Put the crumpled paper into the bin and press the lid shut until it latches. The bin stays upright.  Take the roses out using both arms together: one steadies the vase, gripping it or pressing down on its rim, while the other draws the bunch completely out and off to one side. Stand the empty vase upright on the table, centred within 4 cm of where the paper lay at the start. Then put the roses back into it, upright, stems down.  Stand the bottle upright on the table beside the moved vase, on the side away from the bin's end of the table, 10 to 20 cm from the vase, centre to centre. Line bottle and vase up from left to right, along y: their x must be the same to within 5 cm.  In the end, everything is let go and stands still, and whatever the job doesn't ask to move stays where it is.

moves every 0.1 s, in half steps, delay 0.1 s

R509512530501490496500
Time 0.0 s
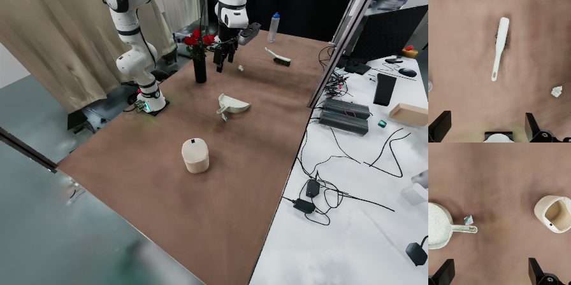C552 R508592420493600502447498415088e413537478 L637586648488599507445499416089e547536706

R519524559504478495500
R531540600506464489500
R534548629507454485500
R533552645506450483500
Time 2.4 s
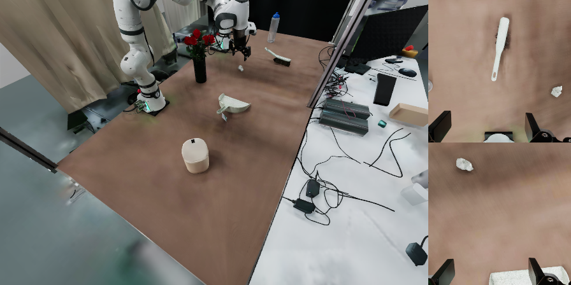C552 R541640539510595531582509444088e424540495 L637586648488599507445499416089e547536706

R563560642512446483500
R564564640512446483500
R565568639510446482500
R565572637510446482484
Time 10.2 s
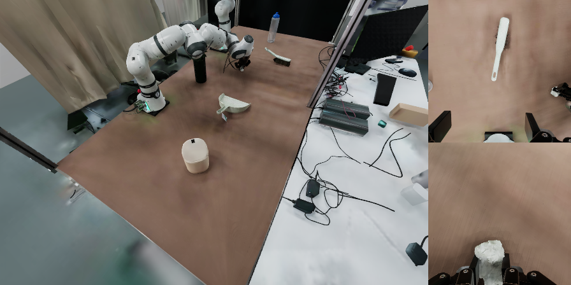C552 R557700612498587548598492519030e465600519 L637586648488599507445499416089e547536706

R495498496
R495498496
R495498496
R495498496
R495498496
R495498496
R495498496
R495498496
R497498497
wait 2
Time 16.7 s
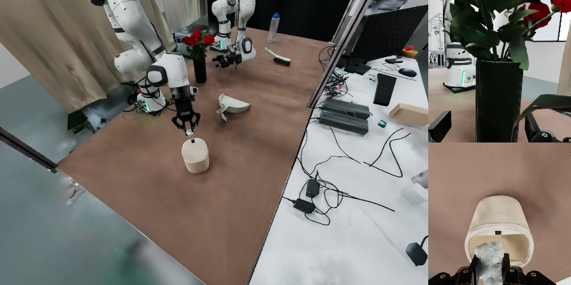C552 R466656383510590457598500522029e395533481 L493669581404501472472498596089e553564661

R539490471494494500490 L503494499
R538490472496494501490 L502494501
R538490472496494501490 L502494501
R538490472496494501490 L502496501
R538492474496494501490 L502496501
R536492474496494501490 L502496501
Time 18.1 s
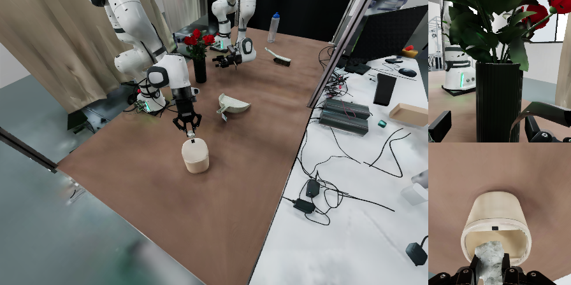C552 R467655381510589456598500522029e396533480 L493668580404500474474500596089e553565661

R529492482
R528492484
R528492484
R528492484
R528492484
R528492484
R524494485
R516498488
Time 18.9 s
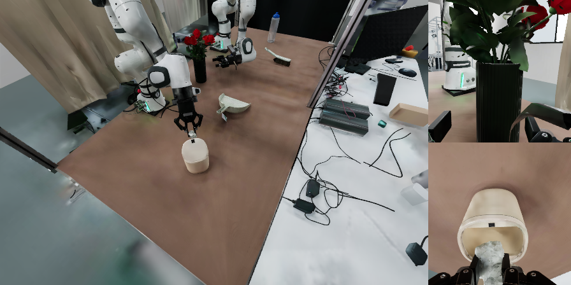C552 R470654380511588455597500524029e397533479 L494668580404500474474500596089e553565661

R506500494
hold
hold
hold
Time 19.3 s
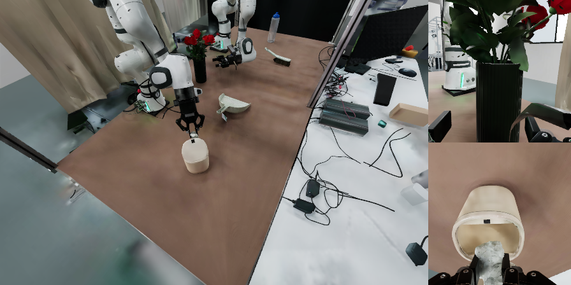C552 R471654379511588454597500524029e398534477 L494668580404500474474500596089e553565661

hold
R494522486 L473500498
R491544470 L449500494
R491568455 L421500491
R498584447 L403504488
R506590443 L410508486
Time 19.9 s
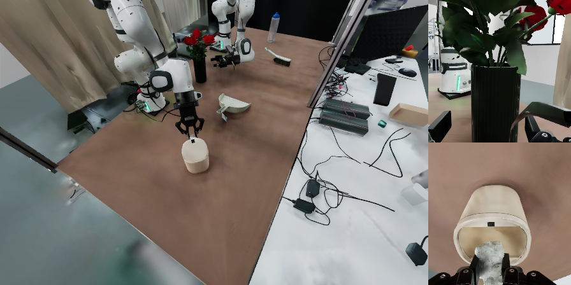C552 R469661376509588454597502523029e402536472 L486667580403498476476500597089e551565660

R514592444 L426508489499496496500
R517586447 L449508490499494496500
R518576451 L466508489501494496500
R517564459 L476508490501492496500
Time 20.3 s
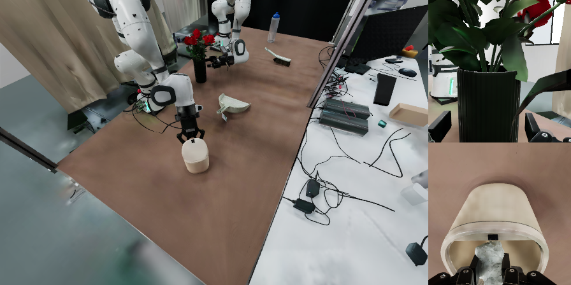C552 R469674369509589454597502523029e409541462 L477667579403498477477500597089e548565658

R517550466 L480508491501494496500
R517540474 L478508491501494496500
R516530478 L478508491501494496500
R512524483 L478508491501494496500
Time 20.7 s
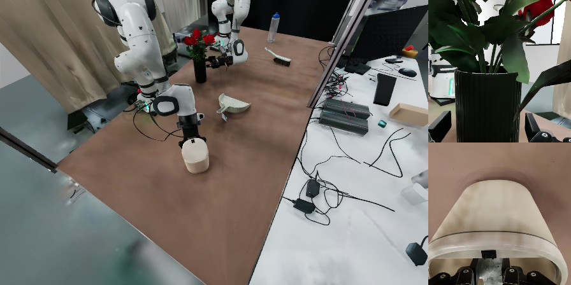C552 R471681365509589454597502523029e414546455 L475667578403498476476500597089e547565658

R509520484 L480508491501494496500
R508512488 L484508491501494496500
R507506492 L482508490501494496500
R506500496 L478508489499494496500
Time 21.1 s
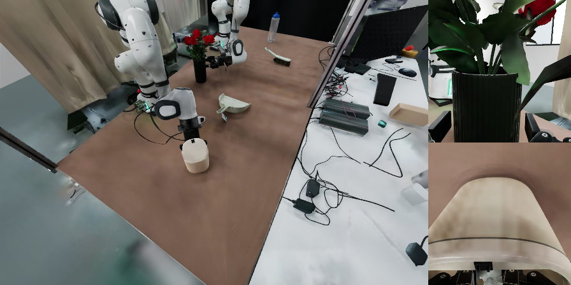C552 R471684364509589454597502523029e416548453 L473667578403498476476500597089e547565657

R505498497 L475508488499494496500
R504498499 L476508488502494494500
L480508489502494494500
L487508489501494496500
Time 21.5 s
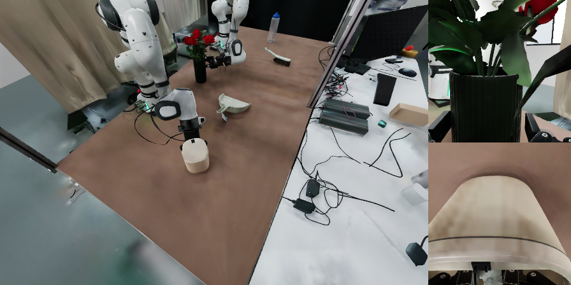C552 R472684363509588454597502523029e416548453 L472667578403498476476500597089e546565657

R503498499501496496516 L488508492501494496500
R503498499501496496516 L488508492501494496500
R500498500501496498516 L488508492501494496500
R500500500501498498509 L488508492501496496500
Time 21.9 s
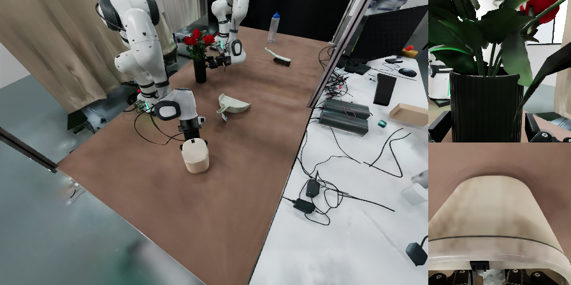C552 R472684363510588454597501523044e416548453 L471667577403498476476500597089e546565657

L490508493501496496500
L491506495
L493506496
L493506496
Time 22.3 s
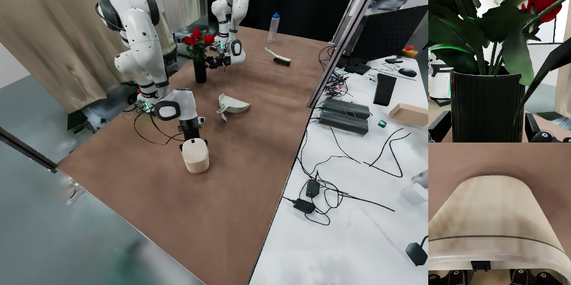C552 R472684363510588454597501523045e416548453 L471667577403499475475500597089e546565657

L492504498
L494502498
hold
hold
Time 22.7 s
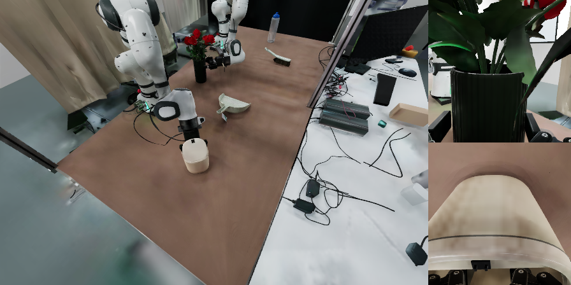C552 R472684363511588455597500524045e417548453 L470668576403500474474500597089e545565657

hold
hold
hold
hold
hold
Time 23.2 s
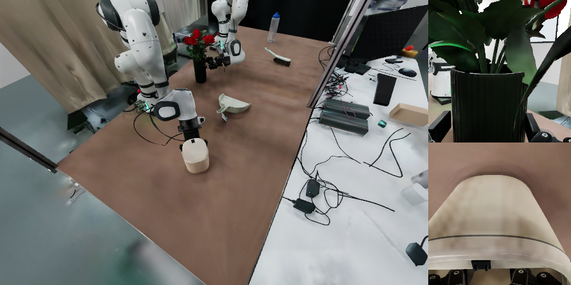C552 R472684363511588455597500524045e417548453 L470668576403500474474500597089e545565657

hold
hold
hold
hold
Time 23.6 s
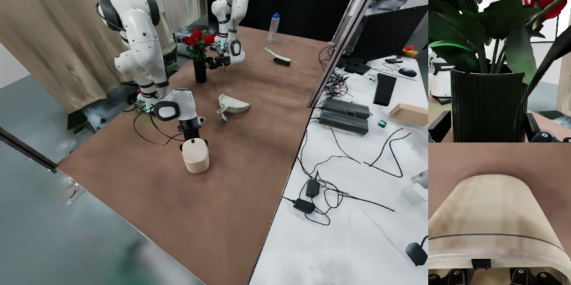C552 R472684363511588455597500524045e417548453 L470668576403500474474500597089e545565657

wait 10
R496472513500500500460 L501500504500500500460
R493446527500500500460 L501500504500500500460
R493442529500500500460 L501500504500500500460
R485424539499500502467 L500500506500500500460
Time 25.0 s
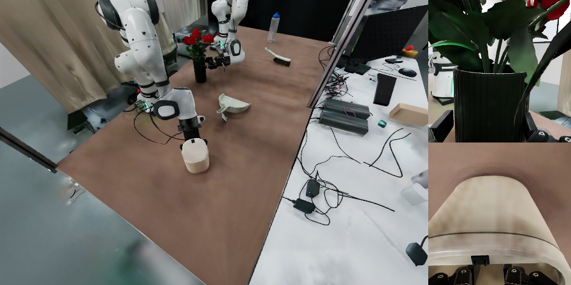C552 R473680365512589455597499525024e415546455 L470668576404500474474500596085e545565657

R478414543499500504476 L500500506500500500460
R471404550501502504485 L500500506500500500460
R471420543501502504495 L501500504
R471416543506502506500 L501500504
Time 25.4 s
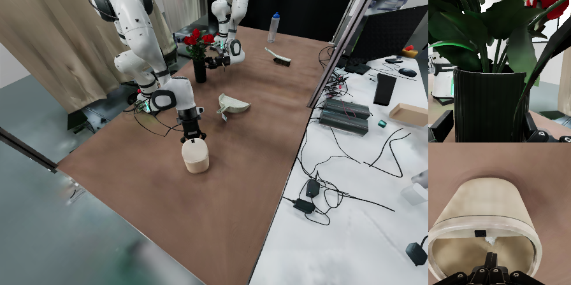C552 R473669370513589456597498525000e408541463 L470668576404500473473501596085e545565657

R471414543512500508500 L501500504
R473406544518500510500 L501500504
R475422538514500509500 L501502504
R478418537516498509500 L501502504
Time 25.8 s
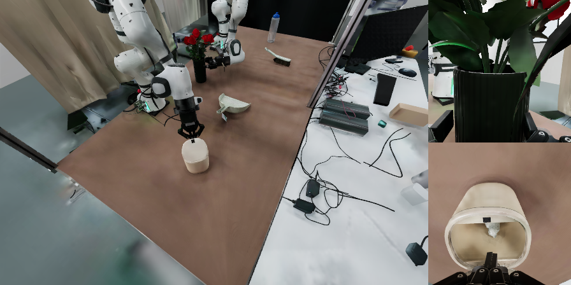C552 R471658374511592462597498524000e402536472 L470668576404500473473501596085e545565657

R479414533520498511500 L501502504
R480406529524498512500 L501502504
R489418520518500510500 L501502504
R500414500520500509500 L501502504
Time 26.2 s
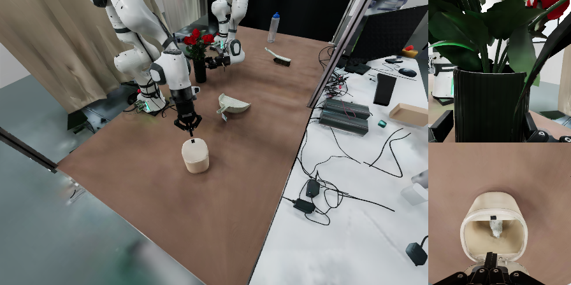C552 R468647378508595471597499524000e397533480 L470668576404500473473501596085e545565657

R507416485524500510500 L501504504
R511416474529498509500 L501506504
R520436445529498509500 L501506504
R523462421530498510500 L499508504
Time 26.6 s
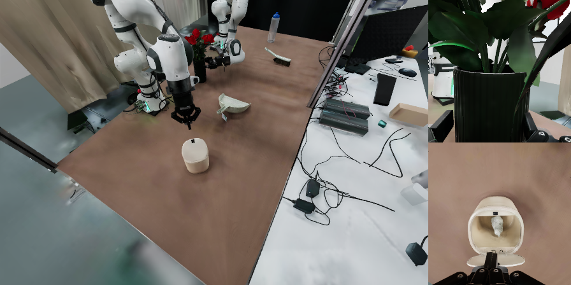C552 R468635377506598482597499524000e397533479 L470668576404500473473501596085e545565657

R523488423524500510500 L499510504
R526514414524500510500 L501508504
R528530408526500511500 L501508504
R521524427520500509500 L501508504
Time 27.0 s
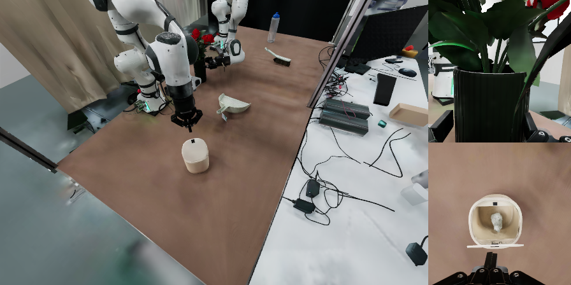C552 R471634367503600493597499525000e403537470 L470668576404500473473501596085e545565657

R516544451515500507500 L499508504
R508560475511502506500 L501508504
R499570510507502504500 L501510504
R493572529 L499508504
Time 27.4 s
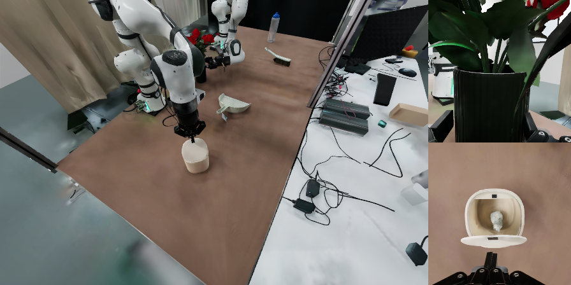C552 R472643363500600500597500525000e409541461 L470668576404500473473501596085e545565657

R493552527 L501508504
R491550541 L501508504
R492552552e479488512 L499508504
R491538548e477488512 L499508504
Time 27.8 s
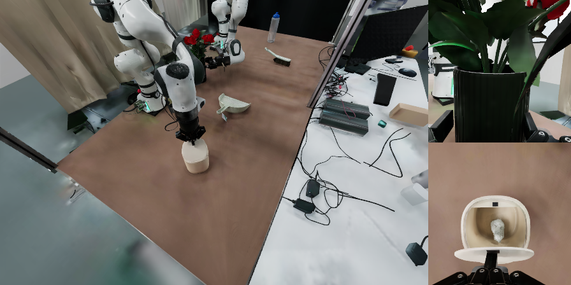C552 R471653367500600501597500526000e409542460 L470668576404500473473501596085e545565657

R486542550 L501510504
R478544548 L501508504
R480532536 L499508504e491502495
R481536532497504503500 L499508504e491502495
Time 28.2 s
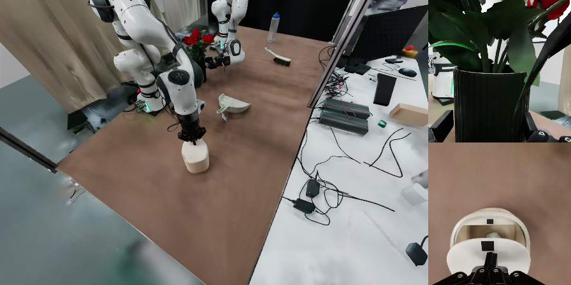C552 R471661373501600502597498526000e408541461 L470668576404500473473501596085e545565657

R483534526497504503500 L499508504
R485528520497504503500 L499508504
R487530515496504505500 L499508504
R491528510496504505500 L499508504
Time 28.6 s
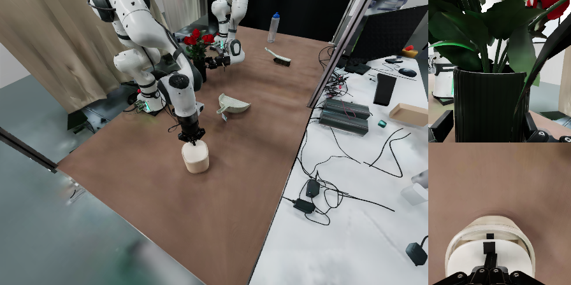C552 R470666376502600501597498526000e408541461 L470668576404499473473500596085e545565657

R492528506497504503500 L499508504
R495522503e490506484 L499508504
R496522501e490506480 L499508504
R496524499 L499508504
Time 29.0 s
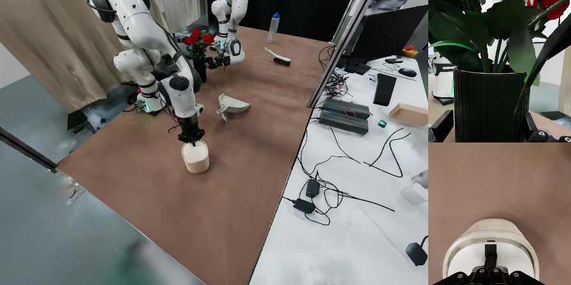C552 R469669377502600500597498526000e408541460 L470668576404499473473500596085e545565657

R496526499 L499508504
R496528499 L499508504
R496534499 L499508504
R496534499 L499508504
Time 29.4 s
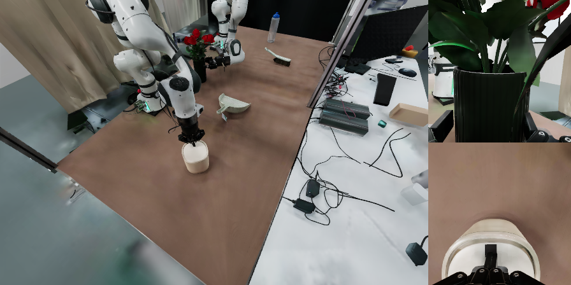C552 R469669377502600500597498526000e407541460 L470668576404499473473500596085e545565657

R496534499 L499508504
R496534499 L499508504
R496534499 L499508504
R496534499 L499508504
R496534499 L499508504
R496534499 L499508504
R496534499 L499508504
R496534499 L499508504
R496502501 L499508504
R495470503 L499508504
R495430523506502506540 L499508504
R492390544512502508540 L499508504
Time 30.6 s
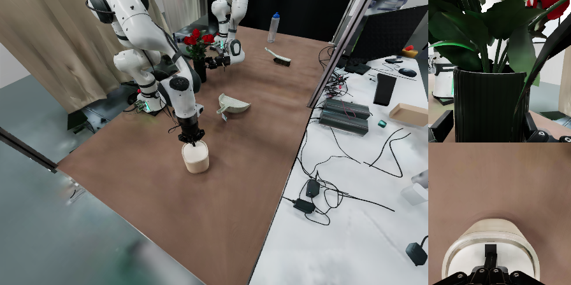C552 R469668377501600500597499526003e406540461 L470668576404499473473500596085e545565657

R493370580522502511540 L499508504
R493366605528500511540 L499508504
R493390611530500512540 L499508504
R495416606528498511540 L499508504
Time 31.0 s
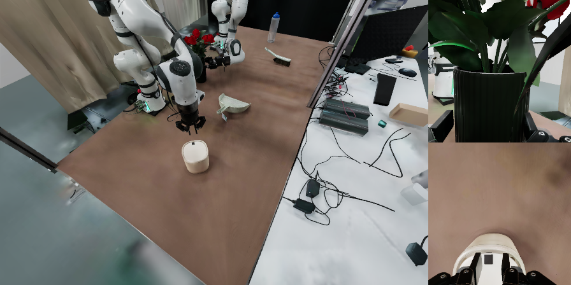C552 R469651390497599513597500525037e403537469 L470668576404499473473500596085e545565657

R496436597526498511540 L499508504
R497458568520498509540 L499508504
R501466570520498509534 L499508504
R503470577520500509525 L499508504
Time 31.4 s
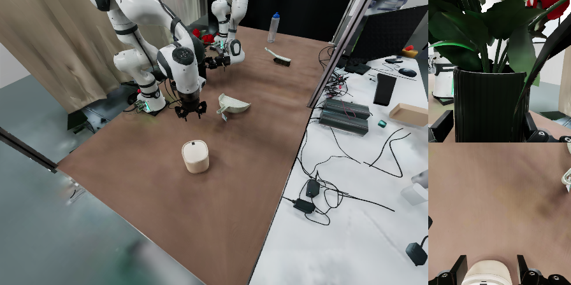C552 R469645403493597524597500526072e402535474 L470668576404499473473500596085e545565657

R507468590524500510516 L499508504
R504470573518500508508 L499508504
R505474575518500510500 L499508504
R505478582518500510500 L499508504
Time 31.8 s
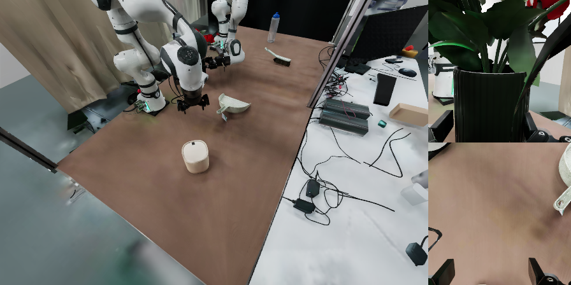C552 R470644414491594534596499528088e402535476 L470668576404499473473500596085e545565657

R508482593521502513500 L499508504
R505484575515502511500 L499508504
R504486579515502511500 L499508504
R502488585517504512500 L499508504
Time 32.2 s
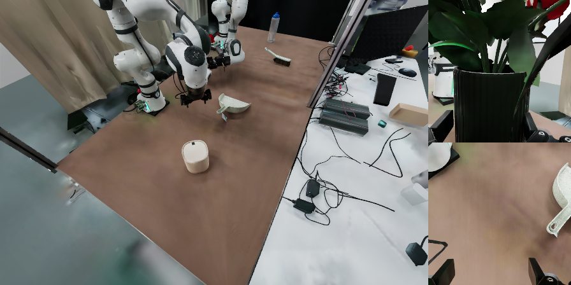C552 R473643426488590542596499529088e403535477 L470668576404499473473500596085e545565657

R502490597521504513500 L499508504
R500490578515504513500 L499508504
R500490578515502513500 L499508504
R502490585517502514500 L499508504
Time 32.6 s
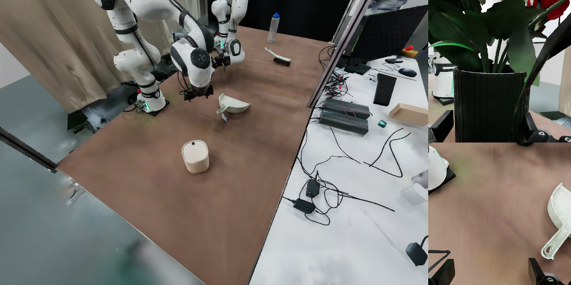C552 R474643438485585551596499530088e403535477 L470668576404499473473500596085e545565657

R503490595518502514500 L499508504
R501490576515502513500 L499508504
R503492577515502513500 L499508504
R503490581517502514500 L499508504
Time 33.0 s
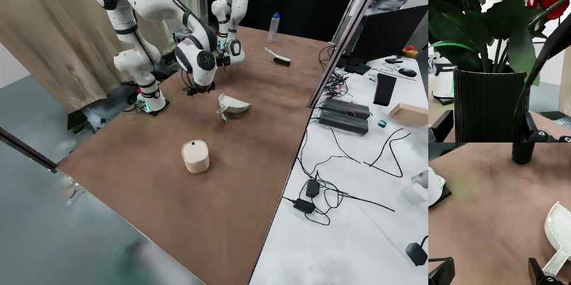C552 R476643450482580558595499530088e404535478 L470668576404499473473500596085e545565657

R504492592520502515500 L499508504
R501492574517502514500 L499508504
R503494577517502514500 L499508504
R505494582518502514500 L499508504
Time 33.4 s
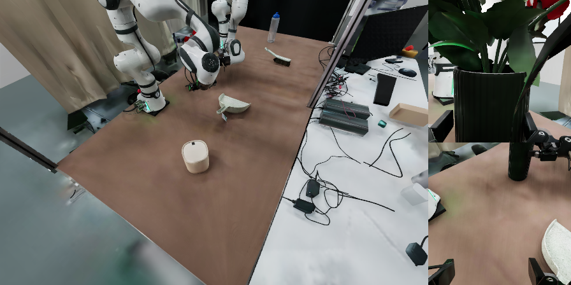C552 R477643462480573565595499530088e405535479 L470668576404499473473500596085e545565657

R508492593520500515500 L499508504
R504494573517500514500 L499508504
R505494575517500514500 L499508504
R506492580518500514500 L499508504
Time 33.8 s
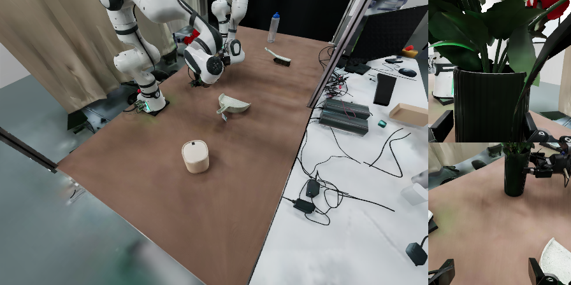C552 R479644474478567571595499531088e407535478 L470668576404499473473500596085e545565657

R507492590520500515500 L499508504
R504492573517498514500 L499508504
R503492575517498514500 L499508504
R506490580518498514500 L499508504
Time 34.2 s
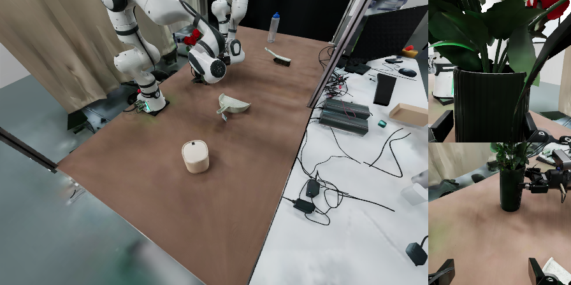C552 R481644486476559577595498531088e409536478 L470668576404499473473500596085e545565657

R507490590522498516500 L499508504
R504490573517498514500 L499508504
R503492575518498514500 L499508504
R504492579518498514500 L499508504
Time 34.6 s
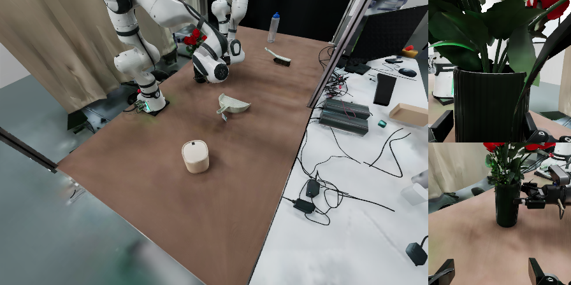C552 R483645498474551582595498531088e412537477 L470668576404499473473500596085e545565657

R504492592522498516500 L499508504
R502492572517496514500 L499508504
R499492575517496514500 L499508504
R499492580518498514500 L499508504
